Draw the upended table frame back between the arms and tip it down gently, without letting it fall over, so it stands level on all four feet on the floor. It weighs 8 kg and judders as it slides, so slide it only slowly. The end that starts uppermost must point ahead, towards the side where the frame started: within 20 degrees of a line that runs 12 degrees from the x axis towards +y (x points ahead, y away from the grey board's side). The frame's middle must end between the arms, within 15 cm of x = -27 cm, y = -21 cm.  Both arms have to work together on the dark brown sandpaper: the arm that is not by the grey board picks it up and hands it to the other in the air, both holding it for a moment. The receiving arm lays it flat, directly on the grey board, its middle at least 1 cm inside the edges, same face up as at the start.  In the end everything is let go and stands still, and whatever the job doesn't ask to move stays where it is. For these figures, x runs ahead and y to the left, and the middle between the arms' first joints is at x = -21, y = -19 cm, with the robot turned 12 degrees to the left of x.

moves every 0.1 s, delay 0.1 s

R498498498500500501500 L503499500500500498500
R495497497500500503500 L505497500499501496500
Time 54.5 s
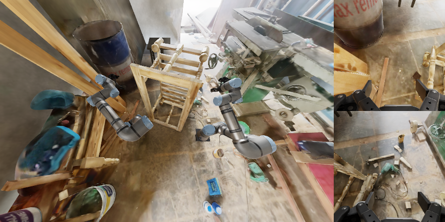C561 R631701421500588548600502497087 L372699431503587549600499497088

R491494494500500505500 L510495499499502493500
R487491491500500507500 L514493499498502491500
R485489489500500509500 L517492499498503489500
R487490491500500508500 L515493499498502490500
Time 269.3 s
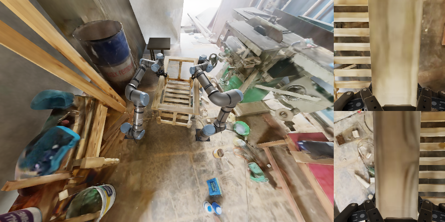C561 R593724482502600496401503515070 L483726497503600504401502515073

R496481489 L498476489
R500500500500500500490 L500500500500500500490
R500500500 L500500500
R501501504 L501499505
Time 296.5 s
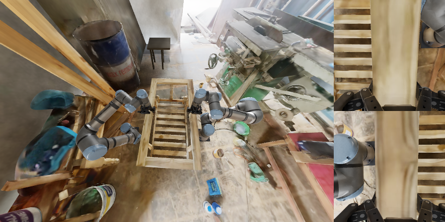C561 R564718360502600495400502505070 L454719365502600502400502505073

R495503485 L499499484
R495504483 L499500483
R495504482 L499500482
R495503485 L499500485
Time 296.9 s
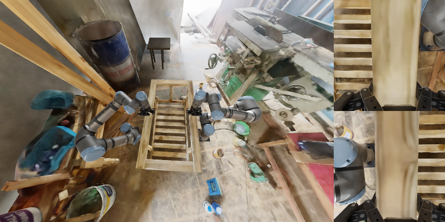C561 R564719356502600495400502504070 L453720361502600502400502505073

R495503483 L499500483
R495504482 L499500482
R495503485 L500499485
R495504484 L499500483
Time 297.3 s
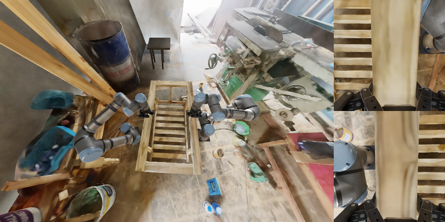C561 R563720352502600495400503504070 L452721357502600502400502504073

R495504483499499501490 L499500482500499498490
R495503485 L499499485
R495504484 L499500483
R495504482 L499500482
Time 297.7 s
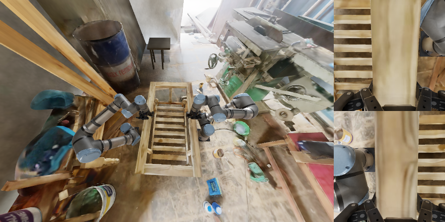C561 R562721349502600495400503504070 L451722353502600502400502504073

R495503485 L500500485
R495504484 L499500484
R495504482 L499501483
R495505481 L499501481
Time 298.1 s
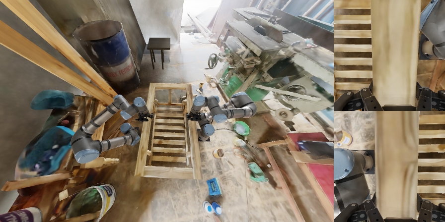C561 R561722345502600494400502503070 L450723349502600501400502503073

R494505480 L499502480
R494506479 L499502479
R494505480 L499502480
R495504484 L500501484
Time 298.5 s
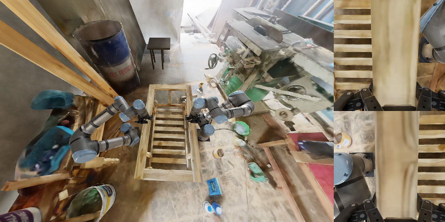C561 R560723340502600494400502503070 L449724344502600501400502503073

R495504485 L500501485
R495504486 L500500486
R496503488500499501490 L500500488
R496504488 L500500488
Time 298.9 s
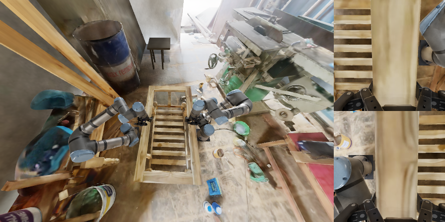C561 R560724337502600494400503503070 L448725340502600501400502503073

R496504489 L501500489
R496504490 L501500489501499499490
R497503491 L501499492
R497503492 L501499493
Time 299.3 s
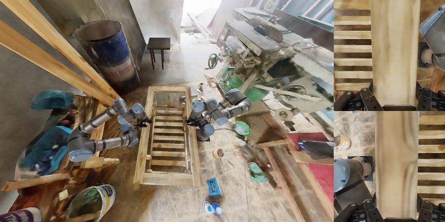C561 R559725334502600494400502502070 L448726337502600501400502503073

R497503492 L502500494
R497503492 L502500494
R497503493 L502500494
R500500500 L500500500500500500490
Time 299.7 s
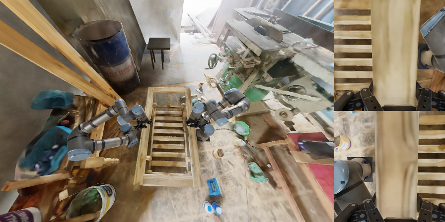C561 R559726333502600495400502502070 L447727335502600501400502503073

R500500500500500500490 L500500500
R501497505 L501497506
R502495509 L502495510
R503492513 L503492514
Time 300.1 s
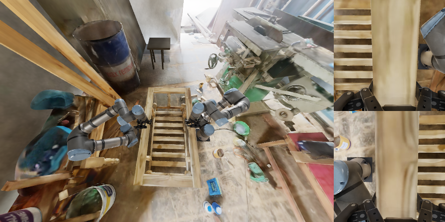C561 R559726333502600495400502502070 L447727335502600501400502502073

R503491515 L503490517
R504490517 L503489518
R504489517 L503488519
R504489517 L503488519
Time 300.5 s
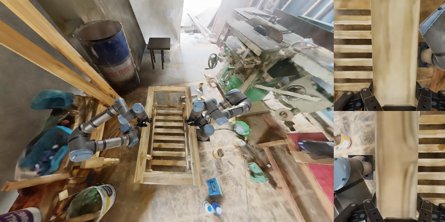C561 R559724336503600495400503502070 L448726338501600501400501503073

R502491513 L504490515
R500494509 L504492511
R499496505 L504494506
R499495506 L504493508
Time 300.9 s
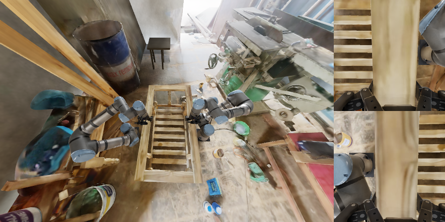C561 R560723340503600495400503502070 L449724342501600501400501502073

R500493509 L505492511
R499494508 L505492511
R499495507 L504493509
R498496504 L504494506
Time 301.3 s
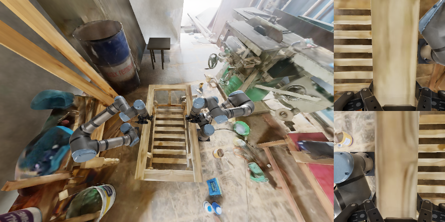C561 R560722341503600495400503502070 L449724344501600501400501503073

R498497502 L503495504
R498498500 L503495502
R498498500 L503495502
R498498499 L503495502
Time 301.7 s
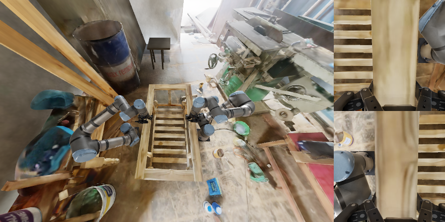C561 R561721342503600495400503502070 L449723344501600501400501502073

R498498499 L503496502
R498499499 L503496502
R498499499 L503496502
R498499499 L503496501
R498499499 L503496501
R498499499 L503496501
R498499500 L503496501
R498499500 L503496501
R498499500 L503496501
R498499499 L503496501
R497499499 L503496502
R497499499 L503496501
R497499498 L503496500
R497500497 L502497499
R497501495 L502497497
R497502493 L502498496
R496503492 L502499494
R496504491 L502500493
R496505490 L501500492
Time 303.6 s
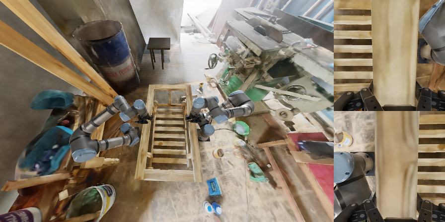C561 R560722341503600495400503502070 L449724343500600501400500503073

R496505489 L501500492
R496506489 L501501491
R496506489 L502501491
R496507489 L502501491
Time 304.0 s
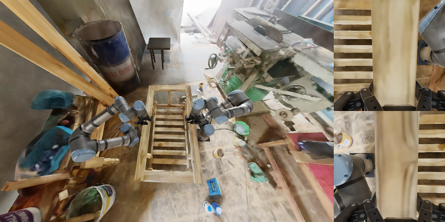C561 R560723339503600495400503502070 L449725341500600501400500503073

R496507489 L502501491
R496507489 L502501491
R496507489 L502501492
R496506490 L502501493
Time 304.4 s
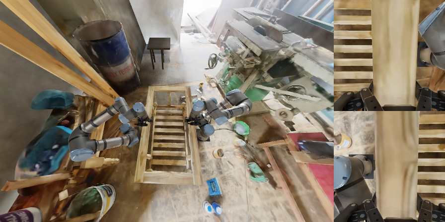C561 R559724337503600495400503502070 L448726339500600501400500502073

R497506491 L503501494
R497506492 L503501495
R497506493 L503501496
R497506495500500502490 L503501497
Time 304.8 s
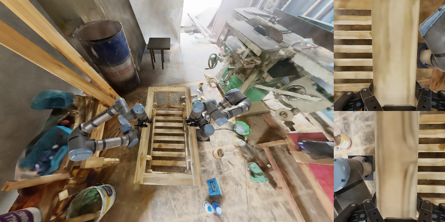C561 R559726335503600495400503502070 L448727337500600501400500503073

R497505496 L504501498
R497505497 L504500499
R497504498 L504500500
R497503498 L504500501
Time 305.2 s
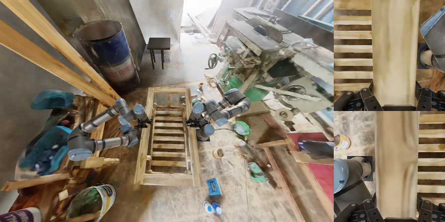C561 R559728334503600495400503502070 L448728336500600501400500502073

R497503499 L503500501
R497503499 L503500501
R497503499 L503500501
R497502499 L504500501
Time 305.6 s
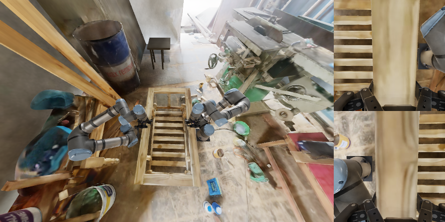C561 R559729334503600495400503502070 L448729336500600501400500502073

R497502499 L504499501
R497502499 L504499501
R497502499 L504499501
R497502499 L504499501
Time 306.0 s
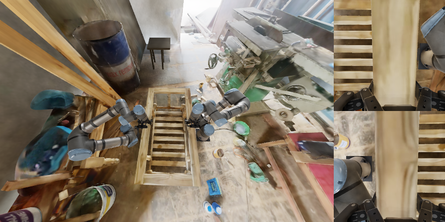C561 R559729334503600495400503502070 L448730336500600501400500502073

R497502499 L504499501
R497502499 L504499501
R497502499 L504499501
R497502499 L503499501
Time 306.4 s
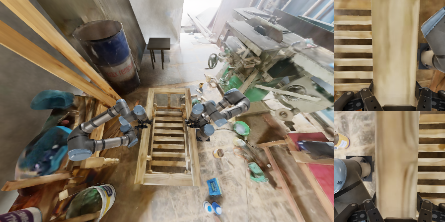C561 R559730334503600495400503502070 L448731336500600501400500502073

R497501499 L504499501
R497501499 L504499501
R497501499 L504499502
R497502500 L504499502
R497502500 L503500502
R497503500 L503500502
R497503500 L503501502
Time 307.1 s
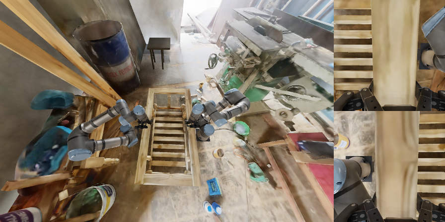C561 R559731334502600495400503502070 L448731336501600501400501503073

R496503501 L503502503
R496503501 L502502502
R495503501 L501502502
R495503501 L501502502
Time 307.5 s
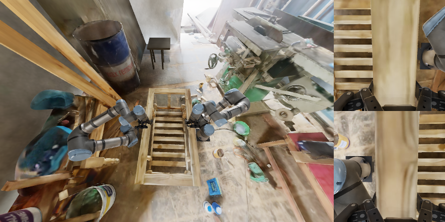C561 R560731334502600495400502502070 L448731336502600501400502503073

R495504501 L501503502
R494503501 L501503502
R494503501 L500502502
R494503501 L500502502
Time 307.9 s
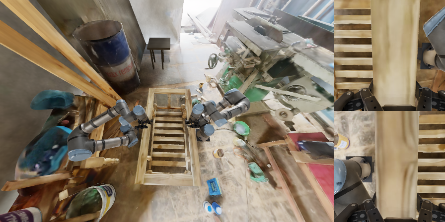C561 R560731334502600494400502502070 L449731336502600501400502503073

R494503501 L500502502
R494503501 L500502502
R494503501 L500502502
R494503501 L500502502
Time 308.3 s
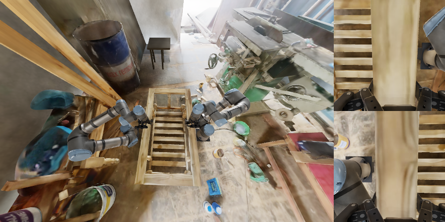C561 R560731334502600494400502502070 L449731336502600501400502503073

R500500500500500500490 L500500500
hold
R500495500 L500499499
R499495500 L500494499
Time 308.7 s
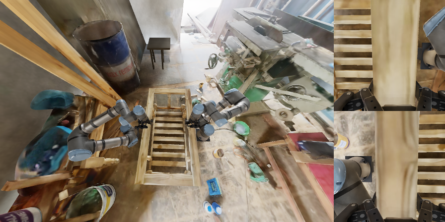C561 R560731334502600495400502502070 L449731336502600501400502503073

R498495500 L500494499
R497496499 L500494499
R497491499 L501495500
R496491499 L502495501
